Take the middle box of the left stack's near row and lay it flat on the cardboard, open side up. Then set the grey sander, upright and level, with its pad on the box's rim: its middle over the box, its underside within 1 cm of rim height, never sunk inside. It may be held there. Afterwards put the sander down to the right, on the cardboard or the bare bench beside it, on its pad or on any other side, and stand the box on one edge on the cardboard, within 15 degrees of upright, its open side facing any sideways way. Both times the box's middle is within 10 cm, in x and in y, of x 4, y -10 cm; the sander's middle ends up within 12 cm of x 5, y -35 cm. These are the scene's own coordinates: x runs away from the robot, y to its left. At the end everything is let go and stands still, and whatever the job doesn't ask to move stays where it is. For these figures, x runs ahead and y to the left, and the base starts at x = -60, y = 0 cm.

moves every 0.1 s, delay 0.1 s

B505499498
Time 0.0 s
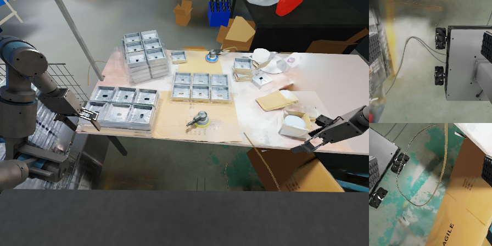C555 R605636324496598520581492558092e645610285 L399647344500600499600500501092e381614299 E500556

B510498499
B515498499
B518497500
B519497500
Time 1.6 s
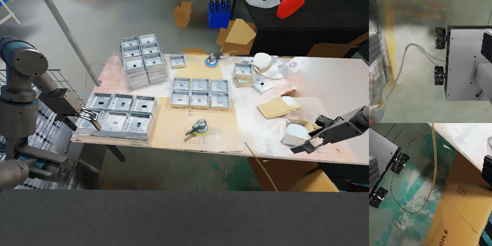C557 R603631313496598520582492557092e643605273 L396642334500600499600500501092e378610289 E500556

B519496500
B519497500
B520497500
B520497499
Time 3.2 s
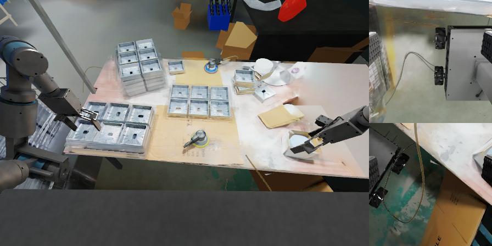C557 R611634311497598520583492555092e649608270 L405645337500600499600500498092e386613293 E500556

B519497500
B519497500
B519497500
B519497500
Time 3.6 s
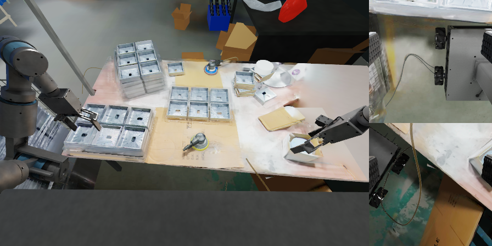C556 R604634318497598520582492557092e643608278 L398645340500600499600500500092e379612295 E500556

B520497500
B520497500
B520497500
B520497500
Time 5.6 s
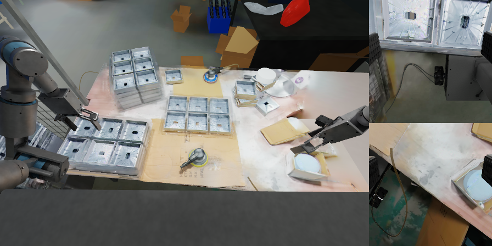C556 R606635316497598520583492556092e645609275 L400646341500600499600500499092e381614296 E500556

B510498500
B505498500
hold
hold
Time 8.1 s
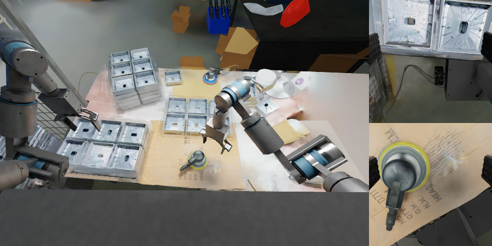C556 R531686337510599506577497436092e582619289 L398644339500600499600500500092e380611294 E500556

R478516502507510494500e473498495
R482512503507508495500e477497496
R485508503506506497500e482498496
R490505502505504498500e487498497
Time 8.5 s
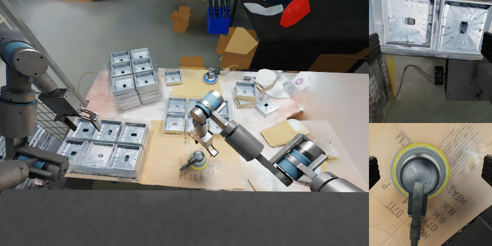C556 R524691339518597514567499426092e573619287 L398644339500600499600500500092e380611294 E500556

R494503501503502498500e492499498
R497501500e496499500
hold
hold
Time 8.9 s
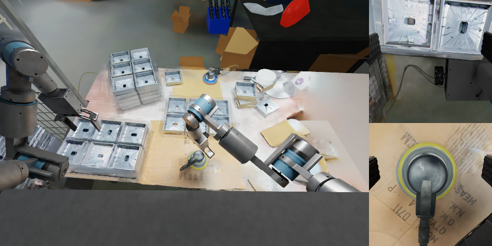C556 R522692339520597517566499425092e569619286 L398644339500600499600500500092e380611294 E500556

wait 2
R497513500500501500500e497501497
R490542498499503501500e490504490
R488561494500504500500e485505485
R493550494500504500500e487504488
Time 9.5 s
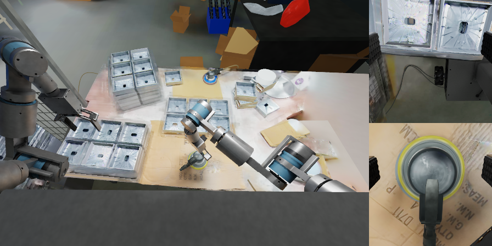C556 R519707338520597516563500422092e567619284 L398644339500600499600500500092e380611294 E500556

R496520497e494501495
R499503499
hold
hold
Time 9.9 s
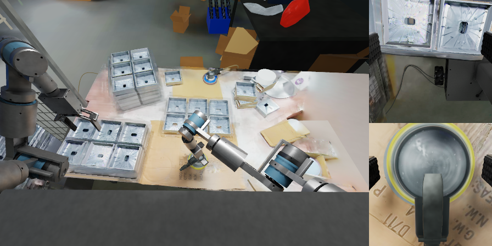C556 R518713337520597515561499421092e565620282 L398644339500600499600500500092e380611294 E500556

hold
R500500500500500500460
R500500500500500500460
R500500500500500500460
R500500500500500500460
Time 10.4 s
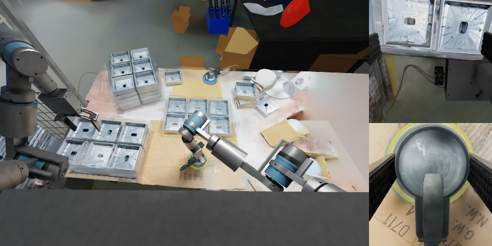C556 R519713337521597515561499421056e565620282 L398644339500600499600500500092e380611294 E500556

R500500500500500500460
R500500500500500500460
R500501500500500499460
R500489500
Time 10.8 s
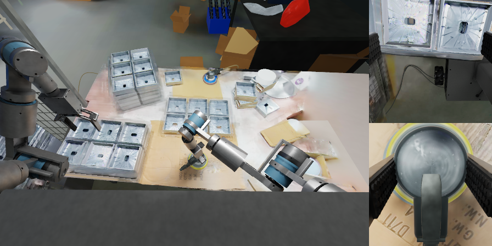C556 R518713337521597515561499421056e565620282 L398644339500600499600500500092e380611294 E500556

R499477500
R510468501500494501490
R520461503500489500490
R534466504500487499490
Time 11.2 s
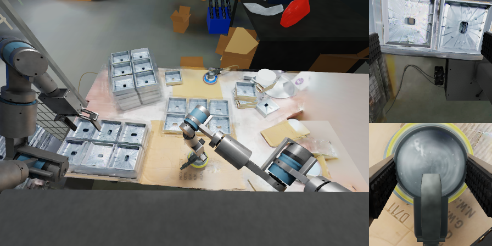C556 R522700337519597516568499427056e573621284 L398644339500600499600500500092e380611294 E500556

R543471505500484500490
R546472505500483500490
R545472505501483500490
R545472505500483500490
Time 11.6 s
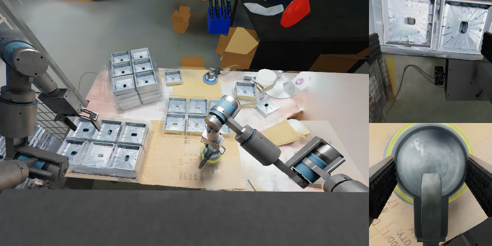C556 R540687339514597522585499448056e593621287 L398644339500600499600500500092e380611294 E500556

R545471506500483500490
R545472506500483500490
R545471506501482500490
R527484503500491500490
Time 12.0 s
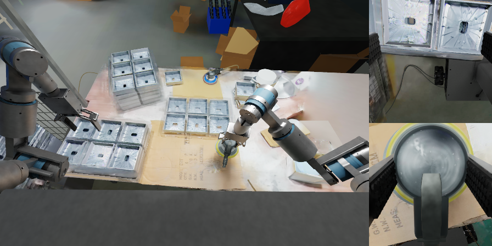C556 R558675341508597524597499474056e611619288 L398644339500600499600500500092e380611294 E500556

R508496501
hold
hold
hold
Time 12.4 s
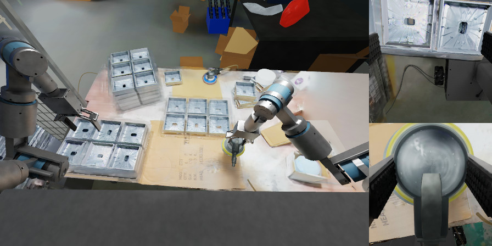C556 R561674341507597524597499475056e617617288 L398644339500600499600500500092e380612294 E500556

hold
Le500500500
L500502499500502499500e499501499
L500503499499505499500e499502498
L500505499499507499500e498502497
L500506499500509498500e497503495
L499508498499511497500e497504494
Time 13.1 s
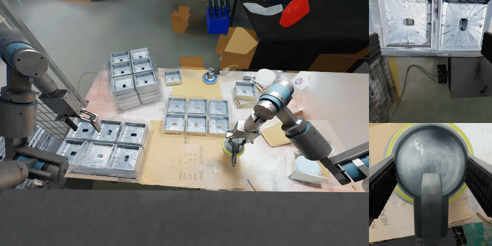C556 R561674341507597524597499475056e617617288 L398646339502600498599498489092e379612292 E500556

L499509498499513497500e497504494
L500510498499515496500e497505493
L500511497500516496500e497505492
L499511497500516496500e496506491
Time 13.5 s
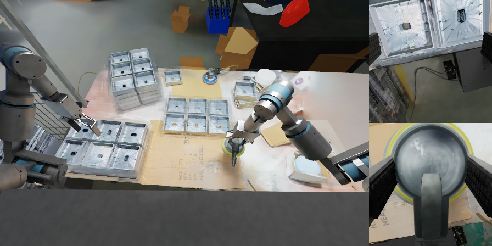C556 R561674341507597524597499475056e617617288 L398650338507600496594492467092e378614290 E500556

L498512497500518495500e495505491
L499512497501518495500e495506490
L499512497501519495500e496506490
L498513497501520494500e495505490
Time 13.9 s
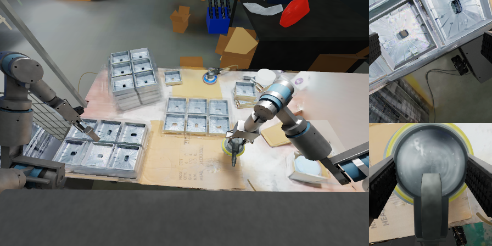C556 R561674341507597524597499475056e617617288 L397655337513599495579486441092e376616286 E500556

L498513497502519494500e495506489
L498512497503519494500e495506488
L497512497504519494500e495506488
L497512497504519495500e496505488
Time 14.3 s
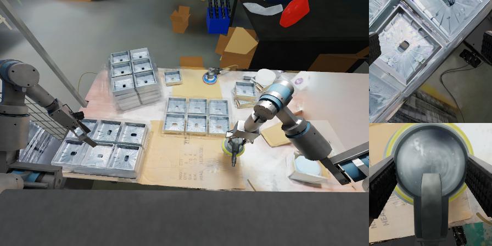C556 R561674341507597524597499475056e617617288 L396660336521598494556483419092e374619281 E500556

L497512497504519495500e496505489
L496511497505518495500e496504489
L496511497505517495500e496504489
L496510498505516495500e496503490
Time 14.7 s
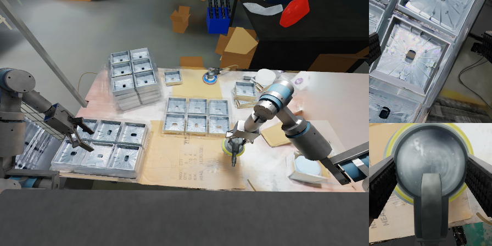C556 R561674341507597524597499475056e617617288 L395665334527596494528486405092e372621276 E500556

L496509498505515496500e496503491
L497508498505514497500e496503491
L497508498505513497500e497502492
L496507498504511497500e497502493
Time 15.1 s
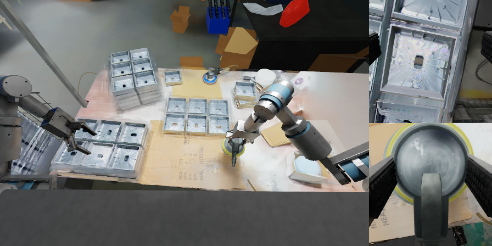C556 R561674341507597524597499475056e617617288 L394669334531595495505493400092e370622273 E500556

L496505499504509497500e497501494
L498504499504508498500e498501495
L498504499503507499500e499501496
L498503499502505499500e499500498
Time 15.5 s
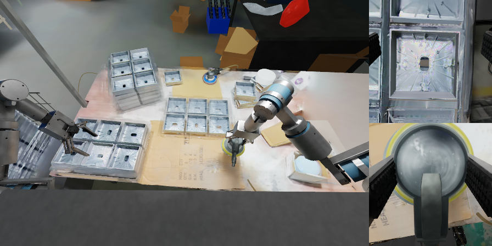C556 R561674341507597524597499475056e617617288 L392671333534594496492499400092e369623270 E500556

L499502500e499500499
Le500500500
hold
hold
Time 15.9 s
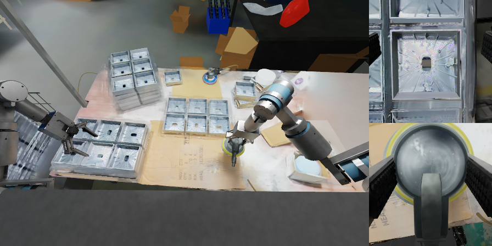C556 R561674341507597524597499475056e617617288 L392671333534594496490500400092e370624266 E500556

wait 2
L496518494500500499500e501506489
L485558479500499498500e505517462
L472587461499498500500e508522443
L473572460e507516451
L487532478e503506476
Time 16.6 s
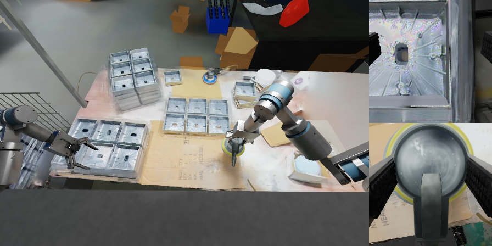C556 R561674341507597524597499475056e616617288 L383699320535593496491499400092e371629254 E500556

L498506495
hold
hold
hold
L500500500500500501460
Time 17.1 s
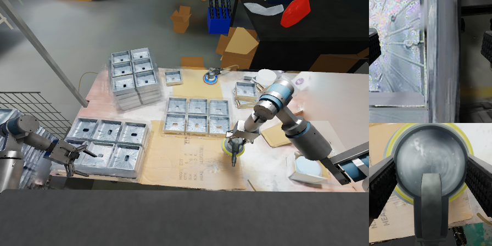C556 R561674341507597524597499475056e617617288 L382701319535594496491499400092e371630250 E500556

L500500500500500501460
L500500500500500500460
L500500500500500500460
L500500500500500500460
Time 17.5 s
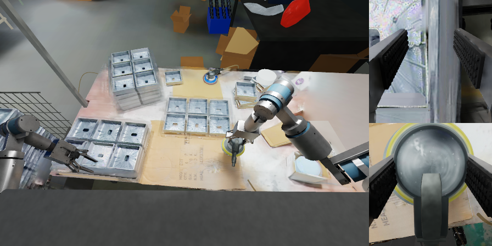C556 R561674341507597524597499475056e617617288 L382701320535594496491499400032e372630250 E500556

L500500500500500500469
L500500501500500500488
hold
hold
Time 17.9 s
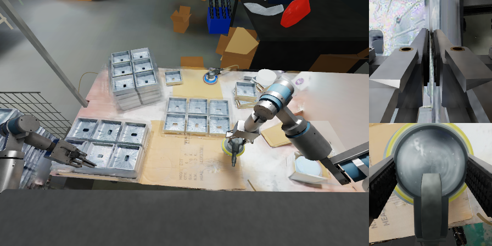C556 R561674341507597524597499475056e617617288 L383701320535594497491500400003e371630251 E500556

hold
L500489500
L500478500
L500472501
L500471501
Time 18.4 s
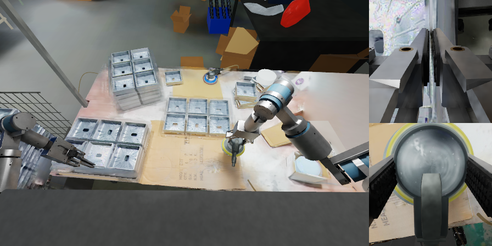C556 R561674341507597524597499475056e617617288 L383693319535594496492499400003e371630252 E500556

L510465501
L520459501
L533463501
L543469501
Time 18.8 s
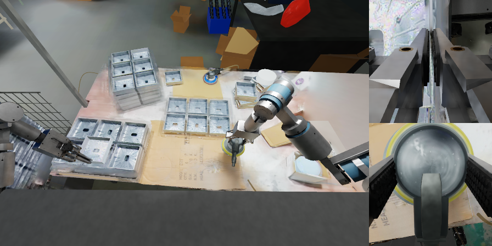C556 R561674341507597524597499475056e617617288 L390678320534594496493498400003e374629258 E500556

L546470502
L546469502
L546470501
L546470501
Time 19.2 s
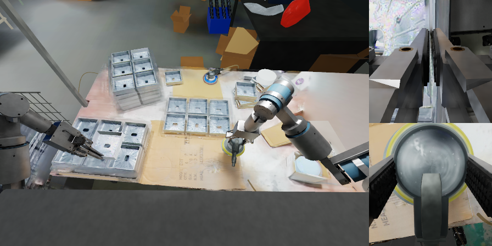C556 R561674341507597524597499475056e617617288 L410665320534594496493498400003e391629268 E500556

L546469502
L550467502e625472537
L532480500e566479518
L509494501
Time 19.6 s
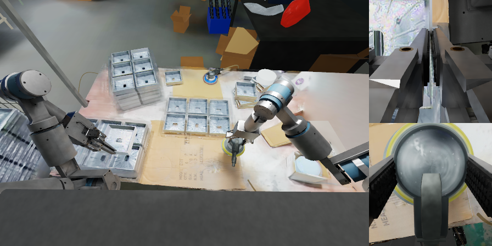C556 R561674341507597524597499475056e617617288 L427653320535594496491499400003e423625279 E500556

hold
hold
hold
L501501502e501501499
L504505507500498502498e500502498
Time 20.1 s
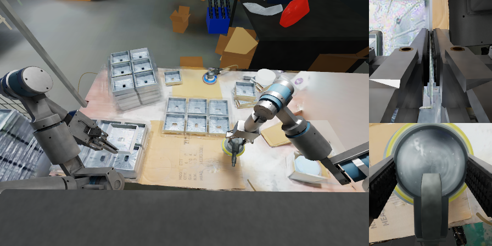C556 R561674341507597524597499475056e617617288 L427653320535594496491499400003e426623280 E500556

L508509515500496503498e500503496
L513514522500496503498e499504495
L520519527501495504498e498505494
L527524529501494505498e499506492
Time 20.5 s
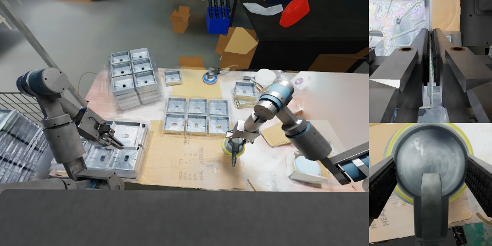C556 R561674341507597524597499475056e617617288 L433659330530595499500499400003e426625278 E500556

L534528530501493505498e499506491
L542532528502492504498e499507490
L549537523502493503498e499507489
L556540517502493502498e500507489
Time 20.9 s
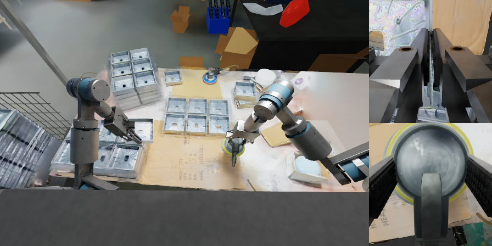C556 R561674341507597524597499475056e617617288 L451673341524597505512502401003e425628274 E500556

L562542509502493501498e500507488
L565544500502494500498e500507488
L566544491502494498498e501507487
L566544482501495497498e501506487
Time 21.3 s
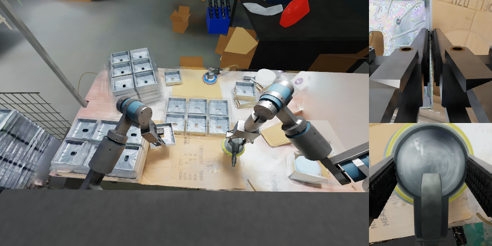C556 R561674341507597524597499475056e617617288 L479691342523597510524504403003e426631269 E500556

L564542474500496496498e502505488
L559538470500497496498e502505488
L553534467499497496498e502504489
L543528468499497496498e501504490
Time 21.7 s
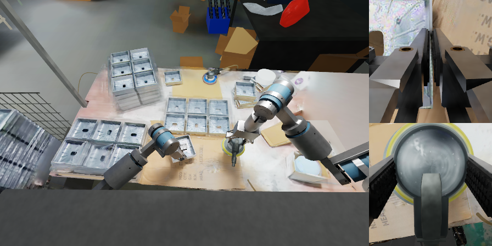C556 R561674341507597524597499475056e617617288 L505708329529595511531501405003e426633264 E500556

L534523471499499496498e500503491
L524517477499499497498e501502493
L514509486e501501496
L505503495e500500499
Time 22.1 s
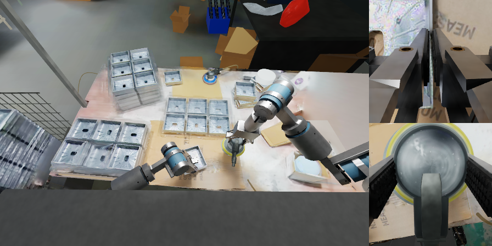C556 R561674341507597524597499475056e617617288 L516716319532594510534499406003e427634261 E500556

hold
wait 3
L500501500
L500502500
L500502500
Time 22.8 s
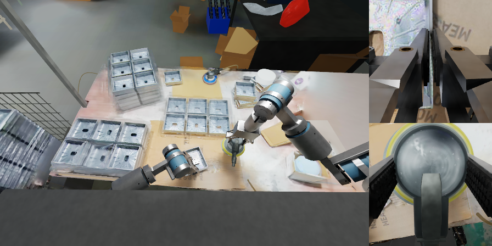C556 R561674341507597524597499475056e617617288 L516716319532594510534499406003e426634261 E500556

L500502500e494499507
L500502500e493499508
L500503501
L500503500
